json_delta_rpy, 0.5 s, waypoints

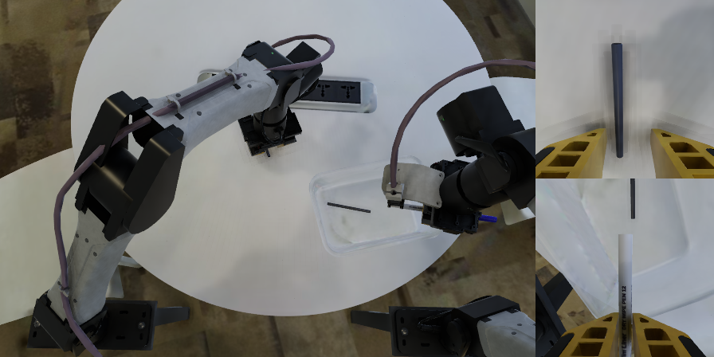R 187 -243 131, 2 5 -100, 98 -20 1, 8. L 342 13 13, -3 1 -100, 35 -94 -2, 31. Camera 40 9 710, 31 1 -95, 2 -100 0

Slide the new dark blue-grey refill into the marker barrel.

{"right": {"position": {"x": -12.1, "y": 9.6, "z": 0.0}, "rotation": {"roll": 14.5, "pitch": -2.1, "yaw": 1.5}, "grip": 0.00}, "left": {"position": {"x": -1.0, "y": 8.6, "z": -3.1}, "rotation": {"roll": 0.0, "pitch": -0.1, "yaw": 0.0}}}
